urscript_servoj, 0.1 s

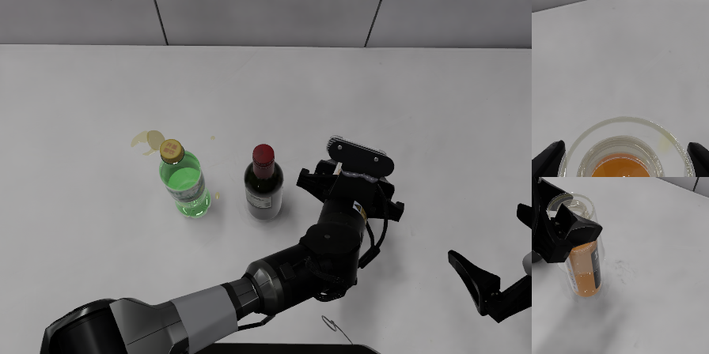R joints -26 49 -39 51 60 -75, 238 -255 282, 70 45 -55, 54 -84 0, 99. L joints -63 120 -94 56 40 -77, 361 -117 174, 72 -26 -64, -34 -94 0, 58. Camera 92 10 858, 35 1 -94, 2 -100 0
servoj([-0.4478, 0.8486, -0.6876, 0.8942, 1.0461, -1.3102]) # right
rq_move(2) # right
servoj([-1.1020, 2.1007, -1.6414, 0.9716, 0.7030, -1.3441]) # left
rq_move(105) # left

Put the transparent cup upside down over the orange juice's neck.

rq_move(1) # right
servoj([-1.0939, 2.1007, -1.6327, 0.9711, 0.6913, -1.3554]) # left
rq_move(111) # left
